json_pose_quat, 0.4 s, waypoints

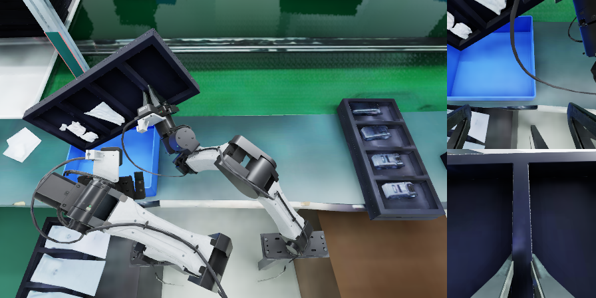R 394 223 313, 74 39 54, 13 -89 45, 16. L 148 284 257, 71 6 -70, 5 -100 -4, 98. Camera -127 36 859, 50 -3 -86, -5 -100 1
{"right": {"position": [0.394, 0.223, 0.313], "rotation": [0.036, 0.414, 0.237, 0.878], "gripper": 0.016}, "left": {"position": [0.148, 0.284, 0.257], "rotation": [0.028, -0.922, -0.015, -0.385], "gripper": 0.098}}

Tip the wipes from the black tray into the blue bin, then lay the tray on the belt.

{"right": {"position": [0.411, 0.252, 0.328], "rotation": [0.022, 0.251, 0.324, 0.912], "gripper": 0.000}, "left": {"position": [0.148, 0.285, 0.257], "rotation": [0.027, -0.925, -0.016, -0.379]}}
